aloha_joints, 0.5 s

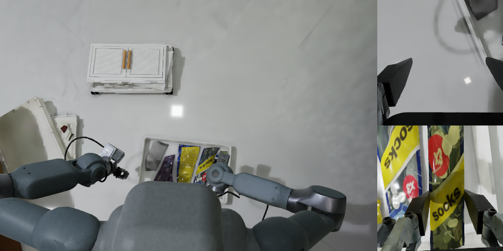R joints -36 50 -53 101 114 -3 66, 260 -132 55, 10 -2 -99, -24 -97 0, 40. L joints 4 -16 83 -117 -87 30 -29, 272 275 152, 18 -9 -98, -47 -88 -1, 83. Camera 36 -27 1518, 30 2 -95, 5 -100 0
[0.071, -0.285, 1.452, -2.037, -1.526, 0.516, -0.506, 0.82, -0.627, 0.866, -0.925, 1.761, 1.994, -0.058, 1.154, 0.40]

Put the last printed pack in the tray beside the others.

[0.071, -0.285, 1.452, -2.037, -1.526, 0.516, -0.506, 0.83, -0.640, 0.895, -0.939, 1.691, 1.977, -0.063, 1.110, 0.26]
